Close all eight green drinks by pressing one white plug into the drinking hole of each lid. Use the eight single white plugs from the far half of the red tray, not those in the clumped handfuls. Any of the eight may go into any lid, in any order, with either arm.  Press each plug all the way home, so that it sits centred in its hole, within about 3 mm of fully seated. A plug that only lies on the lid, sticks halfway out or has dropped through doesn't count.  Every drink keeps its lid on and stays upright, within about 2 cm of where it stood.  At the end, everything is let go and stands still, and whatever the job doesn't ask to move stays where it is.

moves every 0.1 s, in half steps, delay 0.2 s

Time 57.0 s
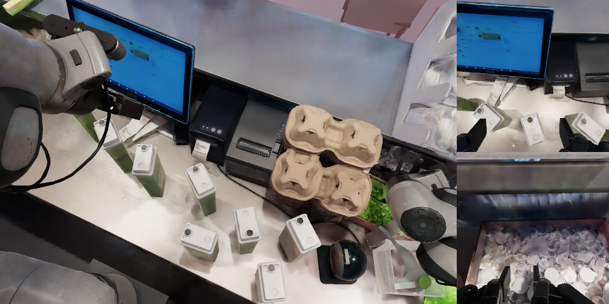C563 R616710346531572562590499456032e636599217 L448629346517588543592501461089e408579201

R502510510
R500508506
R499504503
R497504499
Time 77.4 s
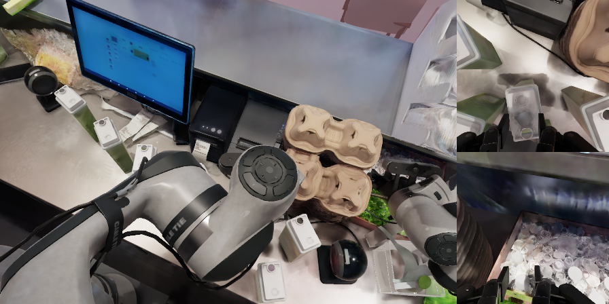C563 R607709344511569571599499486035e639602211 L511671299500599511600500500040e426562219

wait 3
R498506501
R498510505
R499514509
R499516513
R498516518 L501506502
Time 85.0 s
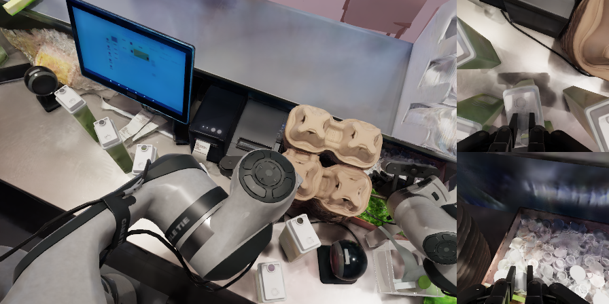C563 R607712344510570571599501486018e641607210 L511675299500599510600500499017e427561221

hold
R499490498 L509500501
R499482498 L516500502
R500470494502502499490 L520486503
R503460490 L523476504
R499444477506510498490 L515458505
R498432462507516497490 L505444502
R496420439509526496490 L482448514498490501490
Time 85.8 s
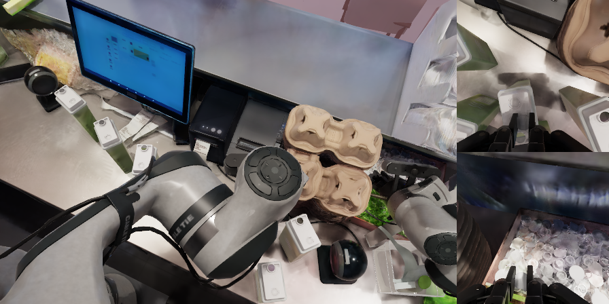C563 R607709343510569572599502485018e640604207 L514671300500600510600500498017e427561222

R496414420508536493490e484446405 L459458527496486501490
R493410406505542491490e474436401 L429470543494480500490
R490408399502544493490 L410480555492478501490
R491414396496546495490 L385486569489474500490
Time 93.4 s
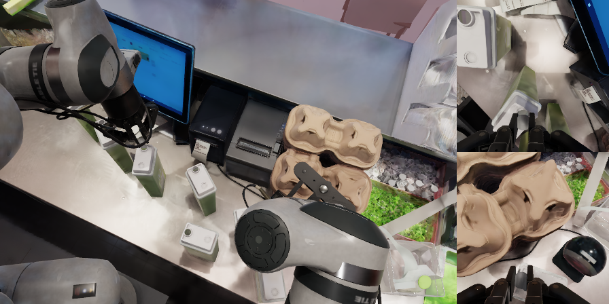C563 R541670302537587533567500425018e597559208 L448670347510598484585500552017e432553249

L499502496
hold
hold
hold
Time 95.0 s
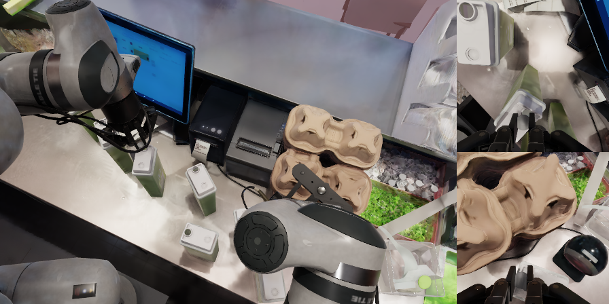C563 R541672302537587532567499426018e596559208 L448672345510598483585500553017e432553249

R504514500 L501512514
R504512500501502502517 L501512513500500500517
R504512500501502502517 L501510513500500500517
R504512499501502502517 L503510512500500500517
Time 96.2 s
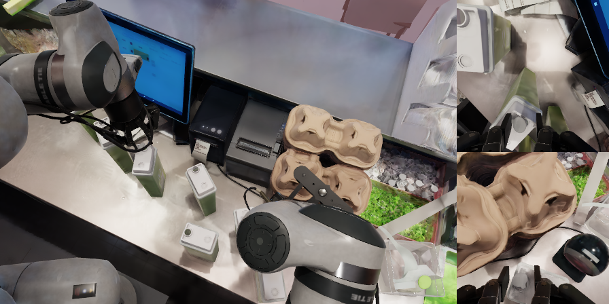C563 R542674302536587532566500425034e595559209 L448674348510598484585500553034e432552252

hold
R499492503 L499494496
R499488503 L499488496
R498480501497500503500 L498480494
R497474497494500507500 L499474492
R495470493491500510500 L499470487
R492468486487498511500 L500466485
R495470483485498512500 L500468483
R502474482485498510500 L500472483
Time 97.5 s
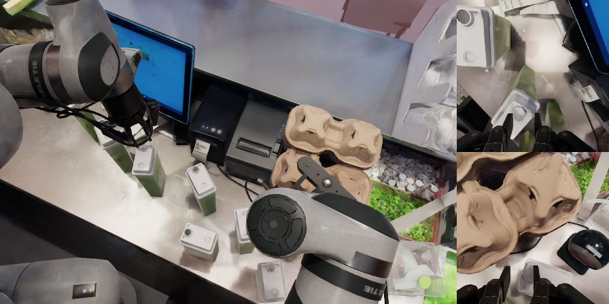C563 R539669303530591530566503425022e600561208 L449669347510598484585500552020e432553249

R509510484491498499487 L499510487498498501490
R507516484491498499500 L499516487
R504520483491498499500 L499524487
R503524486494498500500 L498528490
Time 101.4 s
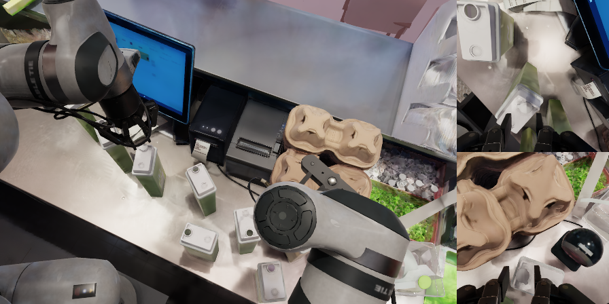C563 R541668301529592526567499426034e603562207 L448668346510598483585501553034e432553247

hold
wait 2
R502484499 L502484499500500500506
R507470497502502499500 L502468499500502500506
R534464487505504496500 L502458499505510502500
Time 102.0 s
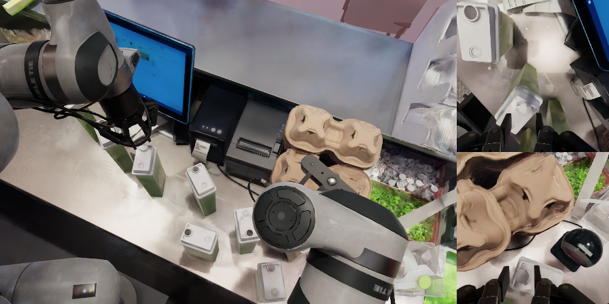C563 R541668301530592526567499426034e603562207 L448668346510598483585500553036e432553247

R558462477508506493500 L501450497509518505500
R589468463512508491500 L500452496514530509500
R610476452513508489500 L499458492520538512500
R629480441516508487500 L498464490523546515500
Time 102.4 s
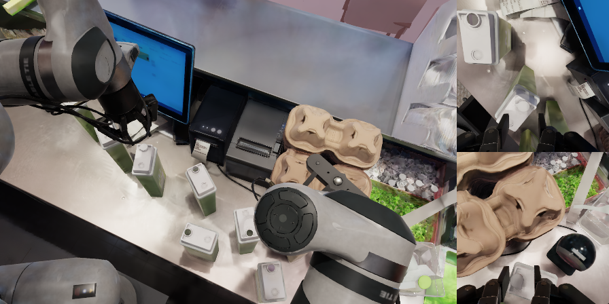C563 R546664300535590527565498424034e605563202 L449663347509599488587498549040e432554243

R640480434520510486500 L497472488527550515500
R637484440521508488500 L496478489529548514500
R633490450521504488500 L494484490529544512500
R628508480518496491500 L494486490523540510500
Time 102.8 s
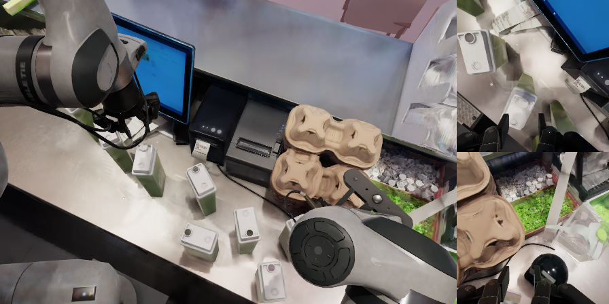C563 R566662293545584530561496420034e613569188 L449657348502600499596498529040e432556234

R627522506516490492500 L493488492521536509500
R622546542510480494500 L493492494516528507500
R613566569508472499500 L493494494513524506500
R595584594508460499500 L496498495509516505500
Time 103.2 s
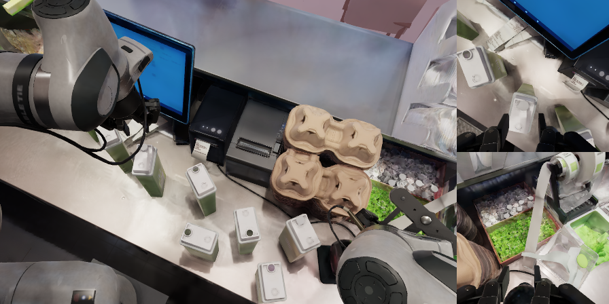C563 R587665292551578536560498420034e619577175 L449655347500600510599499514040e431559226

R584592609507452497500 L496500495506512504500
R566596618507446495500 L496502495503508503500
R553596623506444493500 L497502497501508502500
R537590621503452492500 L497502497501508502500
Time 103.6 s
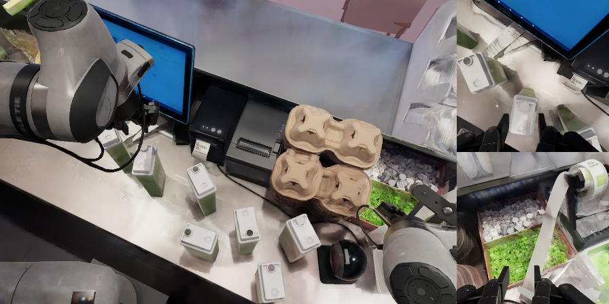C563 R601678305542576549575502434034e624582175 L449655347500599514600499510040e431561222

R528582616500460494500 L497502499501506502500
R520572606497472497500 L499502498
R516564597496480500500
R514556585494486502500
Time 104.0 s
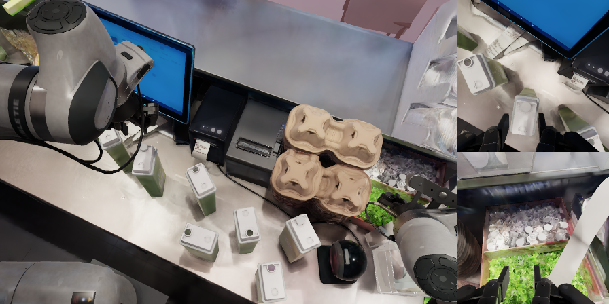C563 R608691319534575557586500448034e630586188 L448655347499599514600500508040e430561222

R510552575493488505500
R506548564494490507500
R502548555492490507500
R497548546493490509500
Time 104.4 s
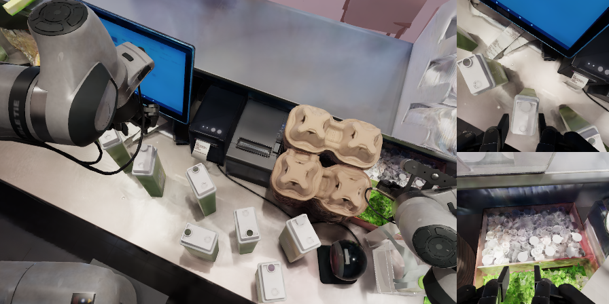C563 R612697330533577555587498451034e633589200 L448655346499599514600500507040e430561222

R495546541493490509500
R492544535495488509500
R493542531495486509500
R493540526495486509500
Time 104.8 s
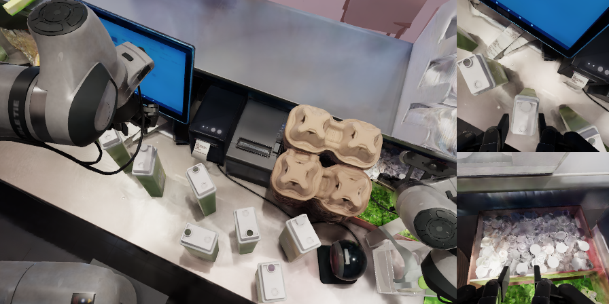C563 R615701334532578553588497452034e635592205 L448655346499599514600500507040e429561222

R492538523497486508500
R491534521497486508500
R490534519497486508500
R489530517498488507500
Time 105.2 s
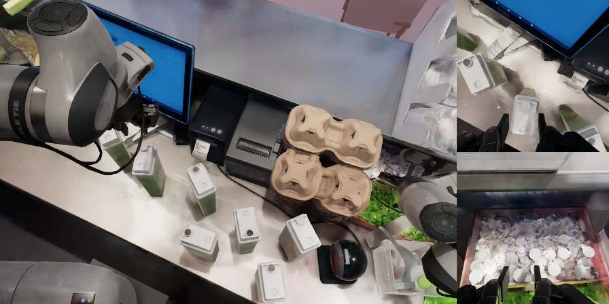C563 R617704336529580553589497455034e636595206 L448655346499599514600500507040e429561222

R489530515498490507500
R487528511498490507500
R489530511498492505500
R490528508498492505500
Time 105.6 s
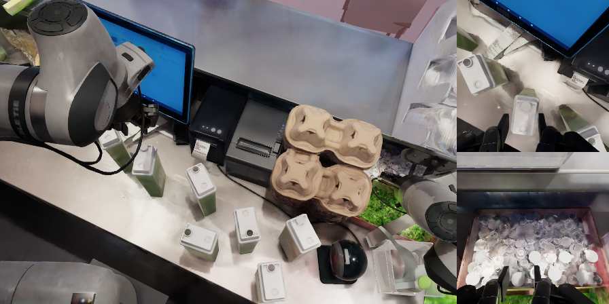C563 R617705338527580554591498458034e637597207 L448655346499599514600500507040e429561222

R490528506498494505500
R489526504498494505500
R489524504498494505500
R489524504498494505500
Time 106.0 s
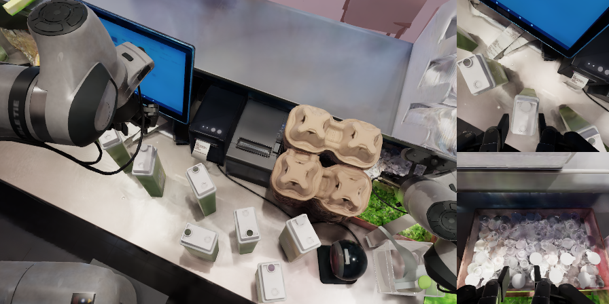C563 R618706338526580554591499458034e637598207 L448655346499599514600500507040e429561222

R488524503498494505500
R488522503
R489514504
R490502506
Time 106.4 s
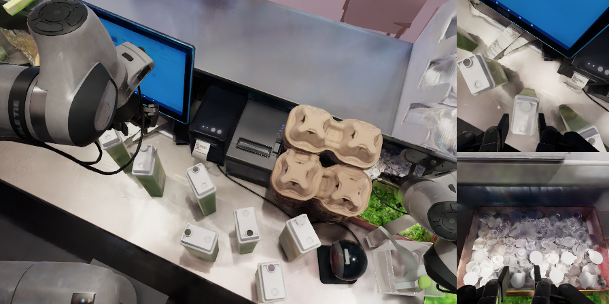C563 R618709338524581553591499460034e638599207 L448655346499599514600500507040e429561222

R492496507
R498494505
R501494502
R502494499
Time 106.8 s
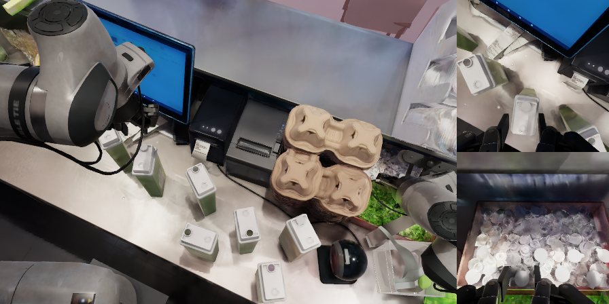C563 R616710339522581554592501461034e639601208 L448655346499599514600500507040e430561222

R501496497
R501496497
R501496497
R501496497
R501496497
R501496497
R501496497
R501496497
R503498497
R502498495
R502498495
R502498495
R503504497
R504508499
R503514501
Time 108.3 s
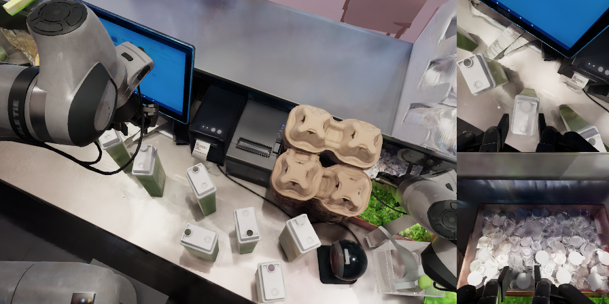C563 R616709339522581554592501461034e639601208 L448655347499599514600500507040e430561222

R503518503
R504520505
R504522505
R501520504
R499518503
R499516503
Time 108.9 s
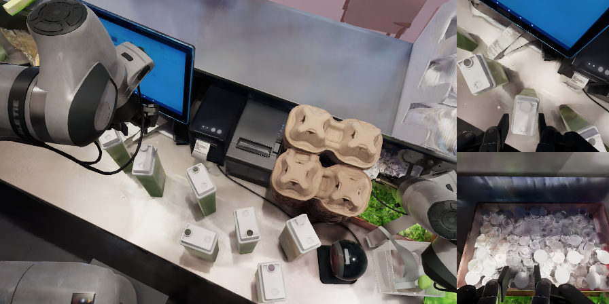C563 R617710339523581554592500461034e639601208 L448655347499599514600500507040e430561222

R499516503
R497516503
R497516503
R497516503502500499466
R498514505502500499466
R496510506502500499469
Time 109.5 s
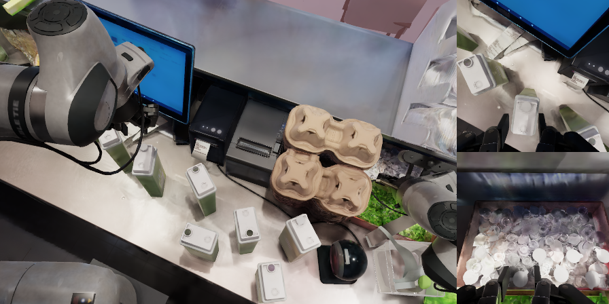C563 R617711338523581553592500461027e639601208 L448655347499599514600500507040e430561222

R494506507503502501478
R498504505501502502484
R500504504500502500484
R501504504500502500484
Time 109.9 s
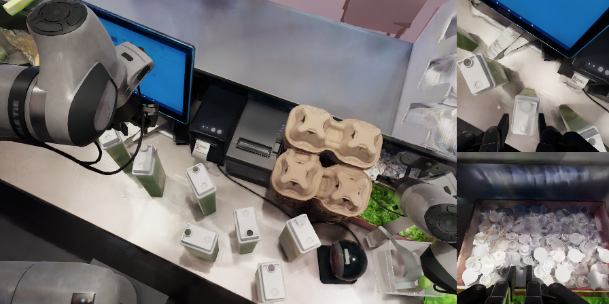C563 R616711339523581554592500461017e639602209 L448655347499599514600500507040e430561222

R501504502
R501504502
R502504499
R502504499
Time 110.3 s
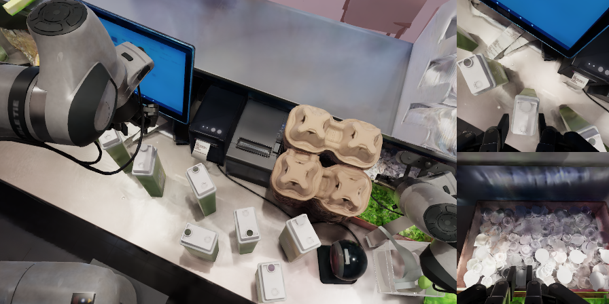C563 R616711339523581555592500461017e639602209 L448655347499599514600500507040e430561222

R502504499
R502504499
R502504499
R502504499
R502504499
R501504497
R501504497
R501504497
R501502497
R501500497
R501500497498500501514
R501500497498500501513
R501500497498500501513
R502498499498500501505
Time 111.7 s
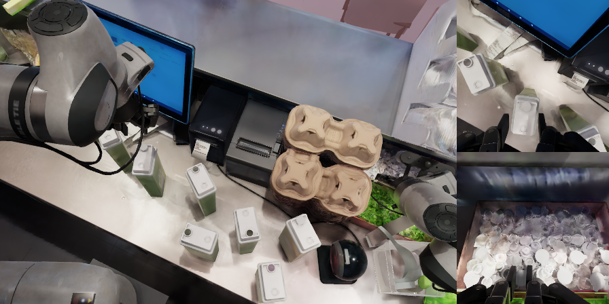C563 R616711339523581554592500461024e639602209 L448655346499599514600500507040e430561222

R502494499
R504494500
R504494499
R502494499
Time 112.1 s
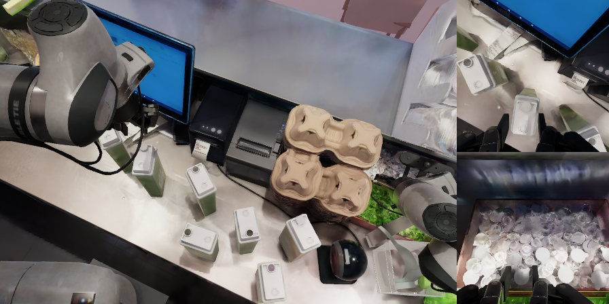C563 R616712339523581554592501460029e639603209 L448655347499599514600500507040e430561222

R502494499
R500494500
R500492500
R501496502
R501500504
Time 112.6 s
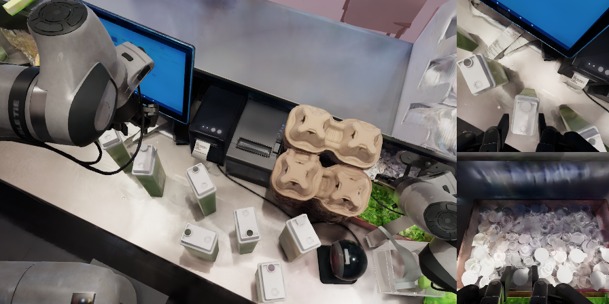C563 R616712339523581554592501460029e639603209 L448655347499599514600500507040e430561222

R503502503
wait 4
R499504503
R499506503
R501506502500500500471
R500506500500500500471
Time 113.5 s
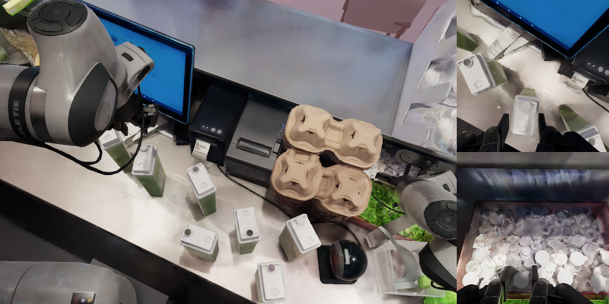C563 R616711340523581554592500461029e639603209 L448655346499599514600500507040e430561222

R502506499500500500474
R501506497500502500483
R501506497500502500483
R501506497500502500483
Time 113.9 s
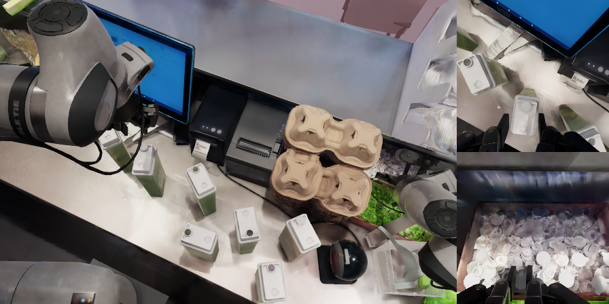C563 R616711340523581554592500461017e639603210 L448655346499599514600500507040e430561222

R501506497
R501506497
R501506497
R501506497
R501506497
R501506497
R501506497
R501506497
R501506497
R501506497
R501506497
R501506497
R500498500
R499492503
R495478498505502496490
R491462495510504494490
R484442481516508492490
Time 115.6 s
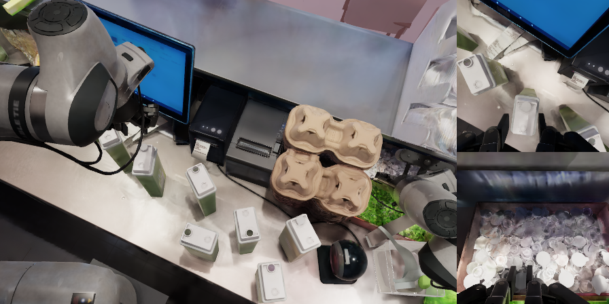C563 R616711340523581554592500460017e639603209 L448655346499599514600500507040e430561222

R476420466520510490490
R470402439514514492490
R469394415509518494490
R465390389502524495490
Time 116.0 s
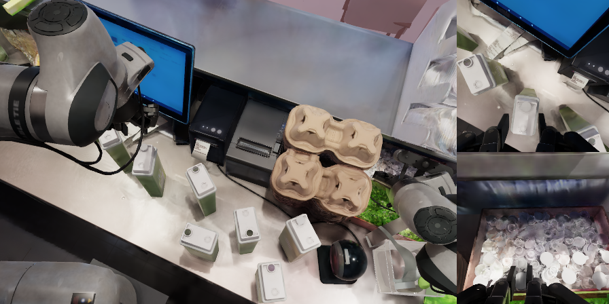C563 R613706339527576558590501456017e638600206 L448655346499599514600500507040e430561222

R462392369497528497490
R456394356492532497490
R455398348490534495490
R447402343490536495490
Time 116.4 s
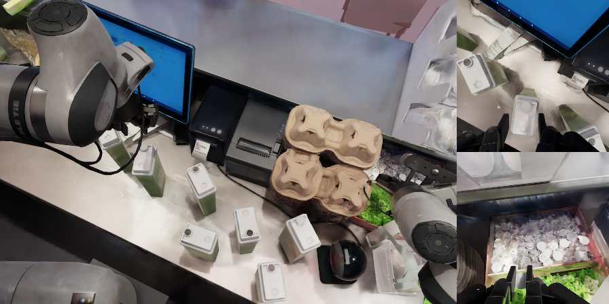C563 R608690327533576556583504445017e633591193 L448655346499599514600500507040e430561222

R440404341491538495490
R426412349492534497490
R417418361495532498490
R405428385496524500490
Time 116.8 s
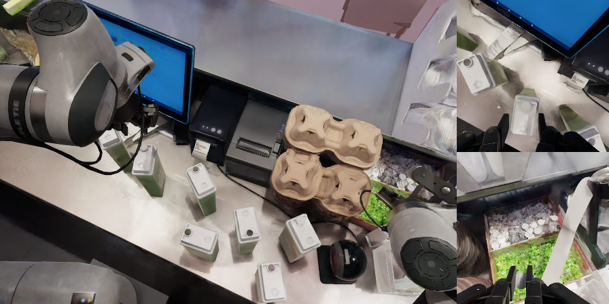C563 R598674307543578545571501430017e625581180 L448655346499599514600500507040e430561222

R398436405496518501490
R381450431499504503490
R361460452499496503490
R339472473498484501490
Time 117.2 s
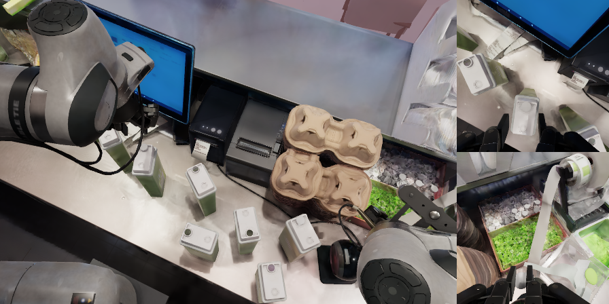C563 R580664293546580539564500423017e621578177 L448655346499599514600500507040e430561222

R330480487497478499490
R326488506497472497490
R328492520498470494490
R327498531498468494490
